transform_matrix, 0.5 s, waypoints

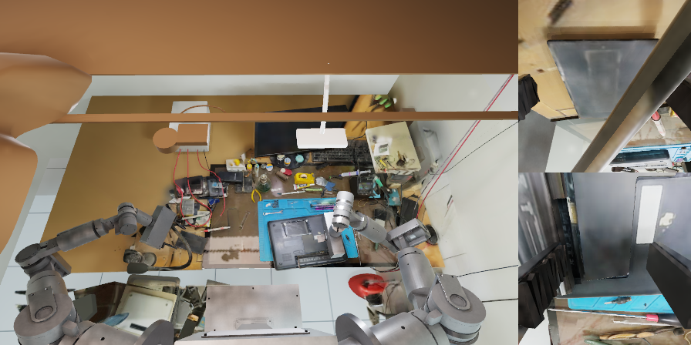R 334 -331 89, 1 -10 -99, 100 9 0, 55. L 385 343 36, -15 -47 -87, 95 -32 0, 89. Camera 69 5 1269, 46 -3 -89, -3 -100 2
right matrix: -0.086 0.996 0.008 0.334 0.991 0.086 -0.102 -0.331 -0.103 -0.001 -0.995 0.089; gripper: 0.055
left matrix: 0.278 0.948 -0.155 0.385 0.824 -0.318 -0.469 0.343 -0.494 0.003 -0.869 0.036; gripper: 0.089

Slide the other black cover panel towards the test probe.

right matrix: -0.089 0.996 0.003 0.334 0.992 0.089 -0.092 -0.331 -0.092 -0.005 -0.996 0.090
left matrix: 0.279 0.947 -0.158 0.382 0.823 -0.321 -0.469 0.342 -0.495 0.001 -0.869 0.063; gripper: 0.087
